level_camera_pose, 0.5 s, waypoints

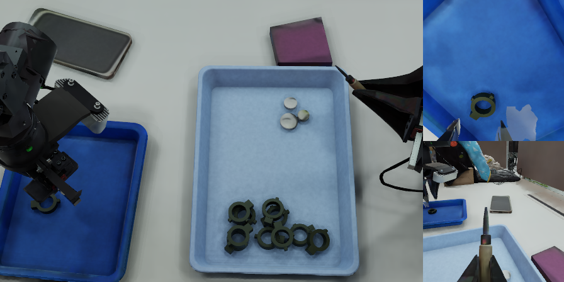R 156 737 446, -95 0 33, 33 3 94, 10. L -229 797 362, 1 100 3, 73 1 -68, 36. Camera 860, -3 89 46, 100 3 0
R539684362405500533533503594010 L443699341501600503573501432036

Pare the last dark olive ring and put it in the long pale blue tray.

R539684362406500533533503594000 L440700340499600500571500429036
